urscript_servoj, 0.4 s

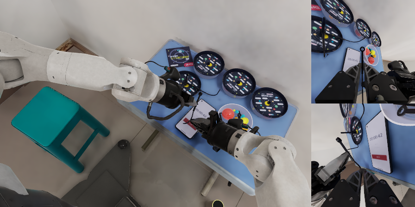R joints -39 -44 20 -83 154 44 -22, 434 -14 81, 8 86 -51, -24 -48 -84, 2. L joints 28 -40 -6 -106 -133 6 30, 480 16 99, 52 -58 -62, -1 -74 68, 4. Camera 172 -86 709, 34 30 -89, 64 -77 -1
servoj([-0.6753, -0.7723, 0.3412, -1.4559, 2.6944, 0.7692, -0.3891]) # right
rq_move(249) # right
servoj([0.4861, -0.7032, -0.1060, -1.8507, -2.3172, 0.1021, 0.5236]) # left
rq_move(243) # left

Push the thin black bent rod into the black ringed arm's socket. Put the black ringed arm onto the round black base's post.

servoj([-0.6594, -0.7362, 0.3195, -1.5524, 2.9641, 0.5446, -0.5669]) # right
rq_move(255) # right
rq_move(255) # left
